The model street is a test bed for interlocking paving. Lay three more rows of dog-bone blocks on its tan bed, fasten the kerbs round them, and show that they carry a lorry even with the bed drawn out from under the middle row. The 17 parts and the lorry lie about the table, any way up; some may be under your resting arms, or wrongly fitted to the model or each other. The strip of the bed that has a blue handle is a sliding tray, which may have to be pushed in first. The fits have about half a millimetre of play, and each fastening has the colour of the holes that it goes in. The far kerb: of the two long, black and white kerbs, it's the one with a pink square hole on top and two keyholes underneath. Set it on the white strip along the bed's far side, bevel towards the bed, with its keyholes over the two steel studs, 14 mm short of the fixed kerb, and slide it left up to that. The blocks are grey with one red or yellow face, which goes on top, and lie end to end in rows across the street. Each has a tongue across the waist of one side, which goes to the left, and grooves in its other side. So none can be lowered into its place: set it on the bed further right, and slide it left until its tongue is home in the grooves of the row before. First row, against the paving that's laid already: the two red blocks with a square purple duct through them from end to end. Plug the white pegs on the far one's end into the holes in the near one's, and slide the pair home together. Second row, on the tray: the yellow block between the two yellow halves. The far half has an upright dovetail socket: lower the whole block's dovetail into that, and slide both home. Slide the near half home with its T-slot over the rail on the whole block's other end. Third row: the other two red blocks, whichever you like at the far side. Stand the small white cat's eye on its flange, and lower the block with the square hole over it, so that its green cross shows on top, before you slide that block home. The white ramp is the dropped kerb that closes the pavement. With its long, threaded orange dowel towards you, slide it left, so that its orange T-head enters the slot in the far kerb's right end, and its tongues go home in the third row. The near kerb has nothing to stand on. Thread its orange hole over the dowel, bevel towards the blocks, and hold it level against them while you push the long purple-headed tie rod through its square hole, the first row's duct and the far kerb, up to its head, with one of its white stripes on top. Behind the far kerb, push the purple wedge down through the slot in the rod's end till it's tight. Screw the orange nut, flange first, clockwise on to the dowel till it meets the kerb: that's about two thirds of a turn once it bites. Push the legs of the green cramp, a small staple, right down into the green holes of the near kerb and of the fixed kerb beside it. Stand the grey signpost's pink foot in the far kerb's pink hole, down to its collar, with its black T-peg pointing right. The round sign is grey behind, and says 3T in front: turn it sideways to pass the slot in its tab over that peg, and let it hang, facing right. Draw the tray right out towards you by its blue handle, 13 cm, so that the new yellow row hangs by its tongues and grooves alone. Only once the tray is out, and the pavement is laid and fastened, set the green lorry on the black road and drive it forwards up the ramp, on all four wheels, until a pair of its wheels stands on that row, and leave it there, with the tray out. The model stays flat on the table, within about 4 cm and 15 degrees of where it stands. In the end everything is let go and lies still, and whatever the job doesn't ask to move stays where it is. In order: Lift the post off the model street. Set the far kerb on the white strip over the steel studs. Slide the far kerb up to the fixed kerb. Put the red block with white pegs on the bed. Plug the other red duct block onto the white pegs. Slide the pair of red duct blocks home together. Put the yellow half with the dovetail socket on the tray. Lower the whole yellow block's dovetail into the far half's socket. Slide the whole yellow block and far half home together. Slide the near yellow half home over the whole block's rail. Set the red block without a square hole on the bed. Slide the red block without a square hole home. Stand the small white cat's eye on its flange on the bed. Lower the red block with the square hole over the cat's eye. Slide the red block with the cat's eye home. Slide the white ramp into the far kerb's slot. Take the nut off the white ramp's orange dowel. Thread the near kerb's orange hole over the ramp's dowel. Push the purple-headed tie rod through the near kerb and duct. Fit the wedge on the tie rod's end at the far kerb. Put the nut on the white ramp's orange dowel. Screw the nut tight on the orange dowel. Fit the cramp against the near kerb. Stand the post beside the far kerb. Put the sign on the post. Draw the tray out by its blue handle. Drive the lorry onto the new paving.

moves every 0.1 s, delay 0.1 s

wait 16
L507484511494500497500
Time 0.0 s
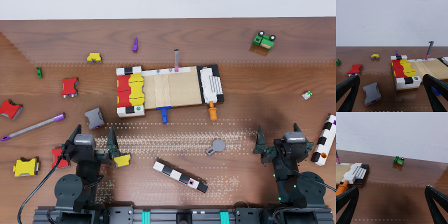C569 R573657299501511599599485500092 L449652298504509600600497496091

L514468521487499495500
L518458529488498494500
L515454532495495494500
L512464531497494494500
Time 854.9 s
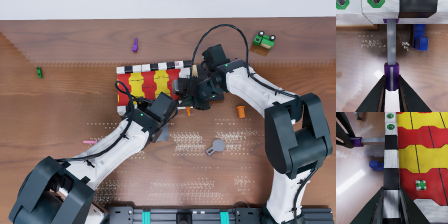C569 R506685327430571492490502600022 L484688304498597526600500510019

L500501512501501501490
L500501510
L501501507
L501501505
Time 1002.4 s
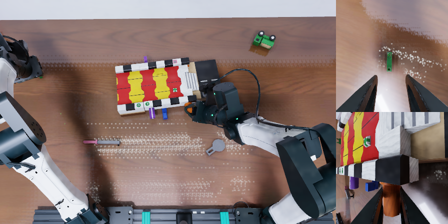C569 R513691323433563540571569511021 L376684361483587547594500534041

R498498488491498525500
R498498488490497525500
R499498487490497524500
R499499487491497517500
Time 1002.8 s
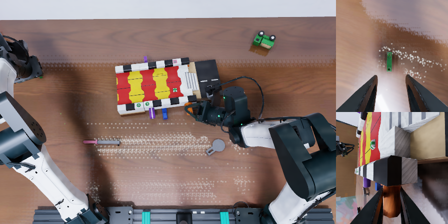C569 R512690324420545539552585509021 L376684361483587547594500534041

R499500487491497510500
R499500486493497505500
R499500487495496504500
R499500487496496504500
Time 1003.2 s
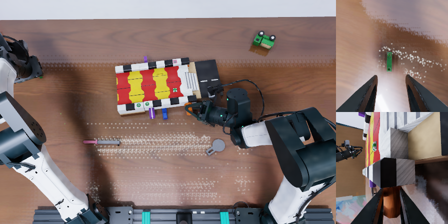C569 R512690324416539538544589506021 L376684361483587547594500534041

R499500487496496503500
R499500487496496503500
R499500487496496503500
R499500487497496503500
R499500487497496503500
R499500487496496503500
R499500487496496503500
R499500487497496503500
R499500487497496503525
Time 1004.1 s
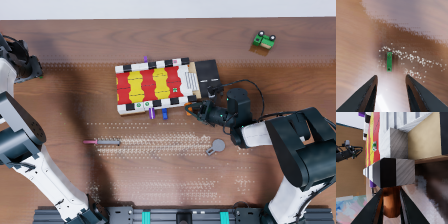C569 R512690324416539538544590505021 L376684361483587547594500534041

R500500487496496503525
R500501488496496503513
R500501488497497503500
R501502489497497502500
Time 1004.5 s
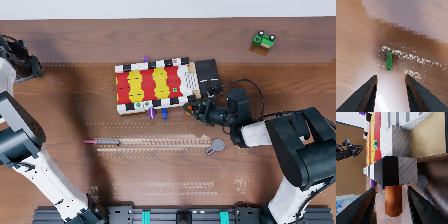C569 R512689323415538537543590506045 L376684361483587547594500534041

R501503489496497502500
R507499484496497502500
R513494479496497502500
R518485476497497501500
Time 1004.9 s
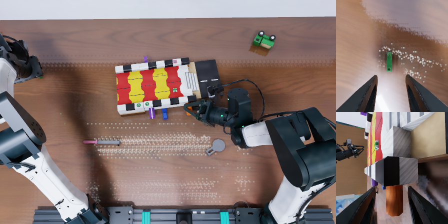C569 R513690323415539536543590504045 L376684361483587547594500534041

R517472476500497502500
R516463479504496503500
R516464478503495503500
R510476481502495503500
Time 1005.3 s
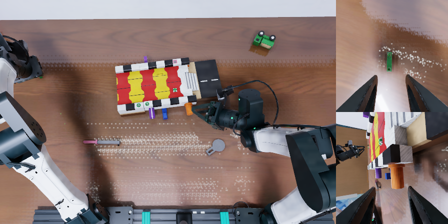C569 R519683318416540537543590500045 L376684361483587547594500534041

R503485485503495503500
R500495485501495502500
R500498486500496502500
R500497486500496502500
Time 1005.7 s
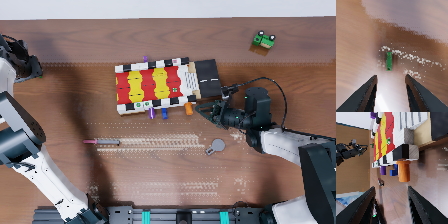C569 R521679317415539536543590502045 L376684361483587547594500534041

R500497487500496502500
R500497487500496502500
R500497487500497502500
R500497488500497502500
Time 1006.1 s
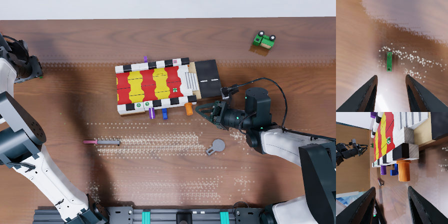C569 R521679317415539536543590503045 L376684361483587547594500534041

R500497488500497502500
R500496488500497502500
R500496488500497502500
R500496488500497502500
R500496488500497502500
R500496488500497502500
R500497491500497502500
R500498494
R500500496
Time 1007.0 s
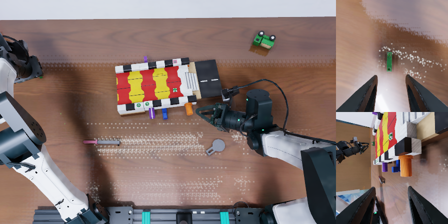C569 R521678315414538535542591504045 L376684361483587547594500534041

R500500497
R501500497
R501500498
R501500498
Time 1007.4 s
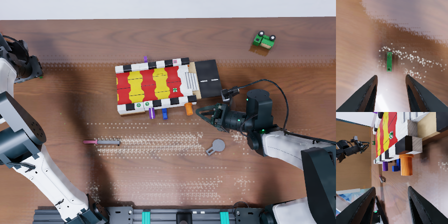C569 R521678315414538534541591504045 L376684361483587547594500534041

R500500498
R500500498
R500500498
R500500498
R500500498
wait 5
L499505501500501500484
L498509502500502500484
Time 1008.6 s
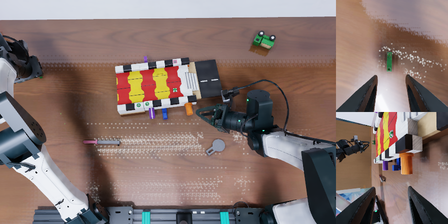C569 R521678314414538534541591504045 L376684361483587547594500534037

L497512503500502500492
L498513502
L497515502500502500500
L497514503
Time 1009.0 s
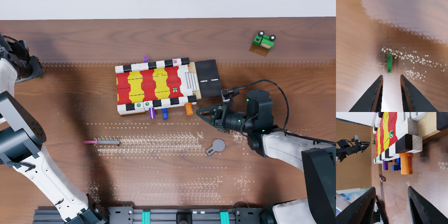C569 R521678314414538534541591504045 L376685362482586548594501533026

L497516502499503499500
L498520500498503498500
L497518501499503499500
L497510502
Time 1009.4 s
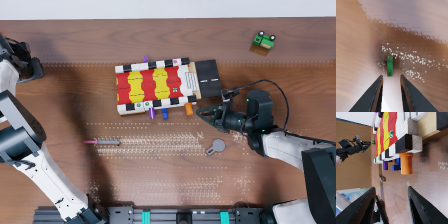C569 R521678314414538534541591504045 L375688363483586548595501532026

L498505503
L499505501
L499505501
L499505500
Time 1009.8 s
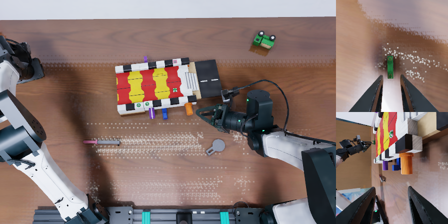C569 R521678314414538534541591504045 L375689363483586548595501531026

L499505500
L499505500
L499505500
L499505500
L499505500
L498504500
L499502500
